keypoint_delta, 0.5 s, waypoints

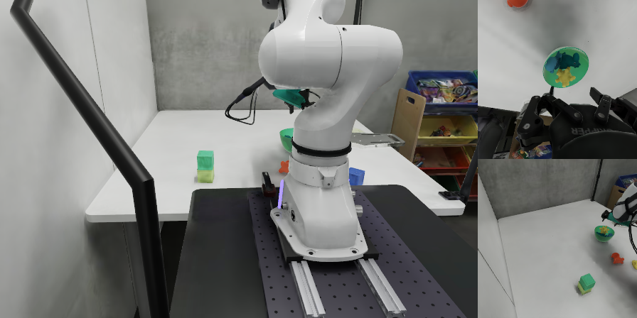R 264 397 1374, 13 91 40, -68 -21 70, 88. Camera 555, 0 40 92, 100 0 0

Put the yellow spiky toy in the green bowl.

R500496495504500498497499503
